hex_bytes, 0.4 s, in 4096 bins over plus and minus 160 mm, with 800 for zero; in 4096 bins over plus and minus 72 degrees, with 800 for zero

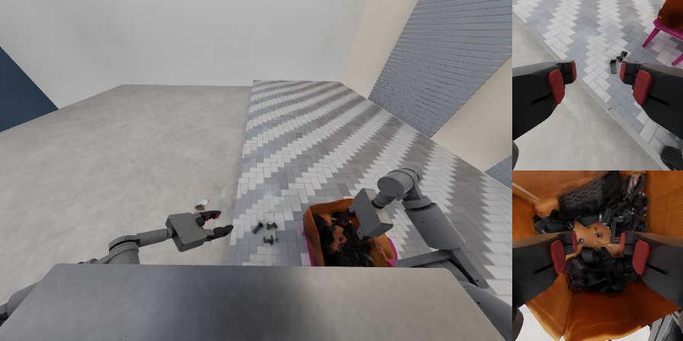R 489 778 317, 0 100 0, -16 0 -99, 106. L -183 799 393, 56 66 50, 66 -1 -75, 106. Base. Camera 1022, 1 70 72, 100 -1 0

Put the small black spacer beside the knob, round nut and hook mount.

7E780F82E7E67FD8199B4800800800800800800005800800800
